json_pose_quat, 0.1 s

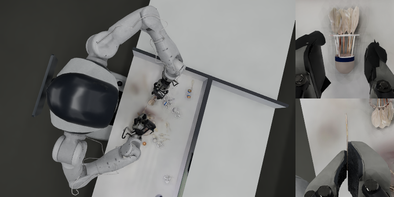R 256 3 128, 2 91 -42, 74 -30 -60, 0. L 302 147 76, -25 -70 -67, -94 34 0, 35. Camera 298 -16 1462, -3 9 -100, 96 27 0
{"right": {"position": [0.256, 0.003, 0.128], "rotation": [0.487, -0.774, -0.336, -0.226], "gripper": 0.000}, "left": {"position": [0.302, 0.147, 0.076], "rotation": [0.334, 0.525, -0.747, 0.234], "gripper": 0.035}}

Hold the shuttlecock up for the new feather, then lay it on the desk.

{"right": {"position": [0.256, -0.009, 0.126], "rotation": [0.456, -0.750, -0.393, -0.273]}, "left": {"position": [0.303, 0.146, 0.077], "rotation": [0.335, 0.524, -0.747, 0.233], "gripper": 0.036}}
